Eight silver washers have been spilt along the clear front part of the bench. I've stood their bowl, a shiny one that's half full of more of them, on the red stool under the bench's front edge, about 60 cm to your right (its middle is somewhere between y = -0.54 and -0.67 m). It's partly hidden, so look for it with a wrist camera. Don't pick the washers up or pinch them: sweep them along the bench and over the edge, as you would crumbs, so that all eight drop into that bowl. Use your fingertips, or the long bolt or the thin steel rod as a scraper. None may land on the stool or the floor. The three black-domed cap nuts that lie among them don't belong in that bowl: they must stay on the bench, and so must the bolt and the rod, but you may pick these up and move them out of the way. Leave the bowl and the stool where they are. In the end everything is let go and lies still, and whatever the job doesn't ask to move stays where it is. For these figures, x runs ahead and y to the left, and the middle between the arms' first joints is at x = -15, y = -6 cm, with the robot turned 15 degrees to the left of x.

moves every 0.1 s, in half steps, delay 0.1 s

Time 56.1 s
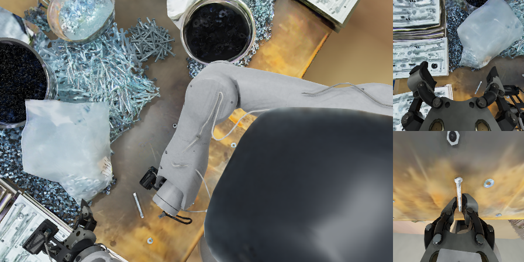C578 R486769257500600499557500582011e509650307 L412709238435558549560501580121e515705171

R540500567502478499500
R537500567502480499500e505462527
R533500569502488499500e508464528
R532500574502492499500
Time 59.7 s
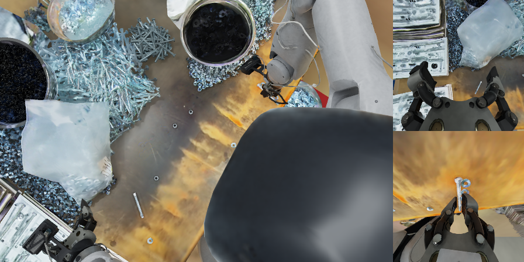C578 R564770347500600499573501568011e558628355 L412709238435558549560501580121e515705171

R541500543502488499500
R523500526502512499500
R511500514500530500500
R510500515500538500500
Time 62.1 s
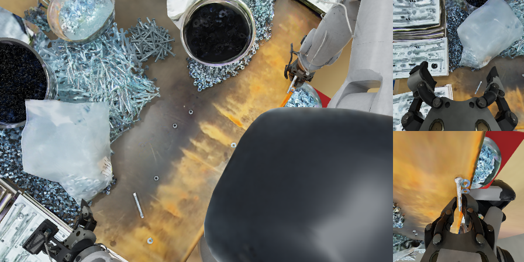C578 R589770359499600500588501453011e587627357 L412709238435558549560501580121e515705171

R542486476
R519474488
R486468511
R467470523
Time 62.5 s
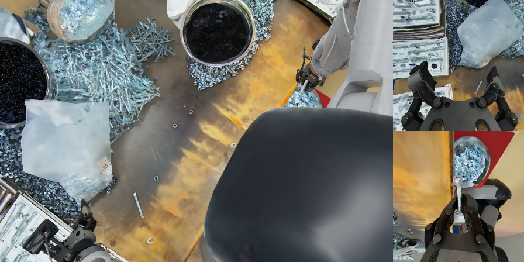C578 R596767355500600499588499452011e586625357 L412709238435558549560501580121e515705171

R457472529
R461476524
R469482519
R464476522
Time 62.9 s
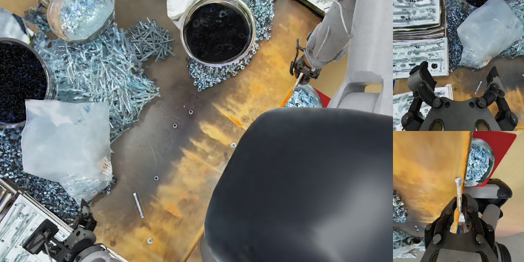C578 R590762359500600499588499452011e581620356 L412709238435558549560501580121e515705171

R456468528
R464478522
R485492510
hold
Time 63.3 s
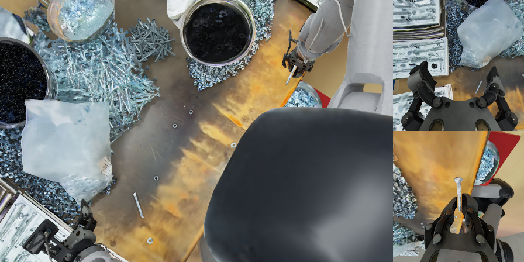C578 R584757363500600499588500453011e578616355 L412709238435558549560501580121e515705171

hold
R481500477500490500500
R460502454500480500500
R452504445498478501500
R454504446498478501500
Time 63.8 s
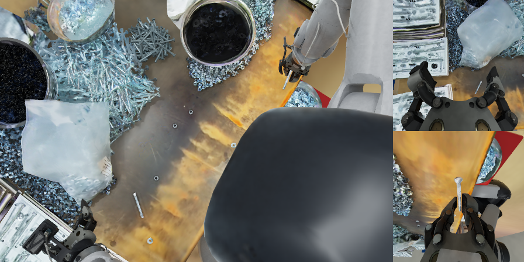C578 R579758358500600500592500460011e576616355 L412709238435558549560501580121e515705171

R452504445500476500500
R453504447500478500500
R453506444498476501500
R455506443497476499500
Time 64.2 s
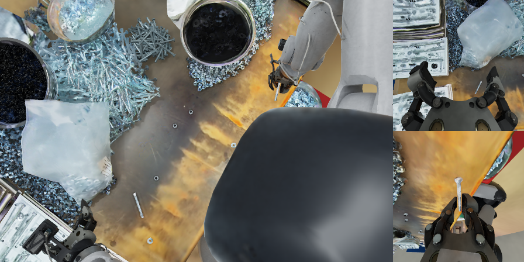C578 R569758348500600500597500475011e571617355 L412709238435558549560501580121e515705171

R456504445497478499500
R454504446500476500500
R453506444500474500500
R455506443498476501500
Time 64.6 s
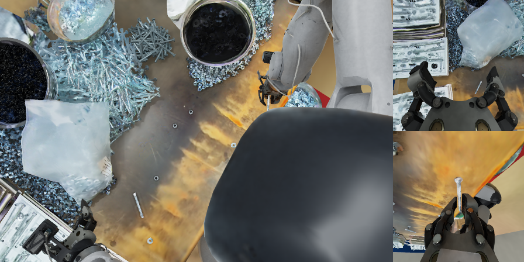C578 R560759338500600500600500491011e565619355 L412709238435558549560501580121e515705171

R454504446498478501500
R453504444499476498500
R454504446499476498500
R455506443498476501500
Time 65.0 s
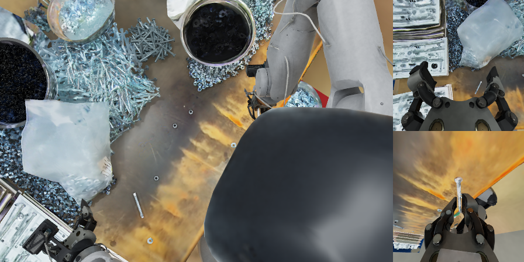C578 R551760328500600500600500507011e556622354 L412709238435558549560501580121e515705171

R454506441498476501500
R456506445499478498500
R458504444498484501500
R456504440498488504500
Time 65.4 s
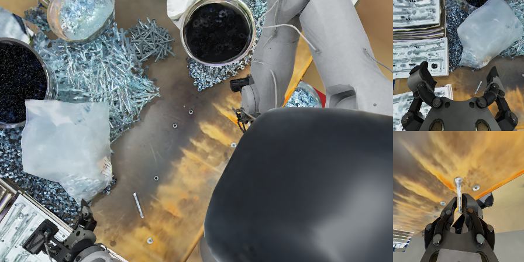C578 R542761317500600500598500522011e547626351 L412709238435558549560501580121e515705171

R458502441496490505500
R459502438496490505500
R457504439497492507500
R457504439497492507500
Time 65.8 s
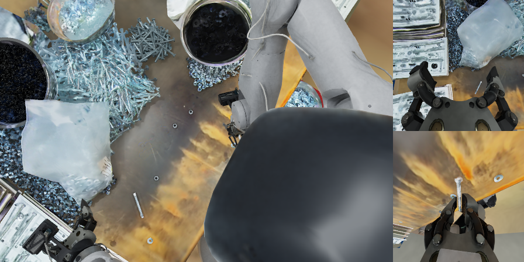C578 R533761306497600498596504528011e539630348 L412709238435558549560501580121e515705171

R458504441496492505500
R455504439496490505500
R457502442497492507500
R458502441497492507500
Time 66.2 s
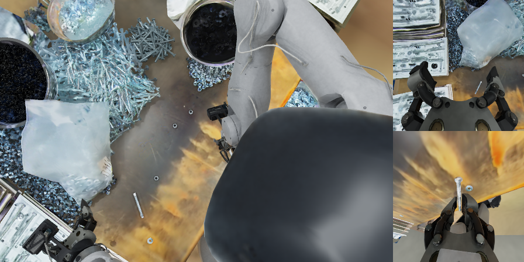C578 R525762294493600495594508533011e532635343 L412709238435558549560501580121e515705171

R457504439496492505500
R456504440496492505500
R456502440497492507500
R455502439499490506500
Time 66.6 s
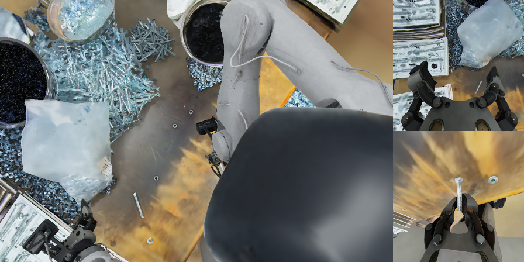C578 R516762283490599492592512538011e526638338 L412709238435558549560501580121e515705171

R457504439498490504500
R456504440497492507500
R456502440497492507500
R458502441496492505500
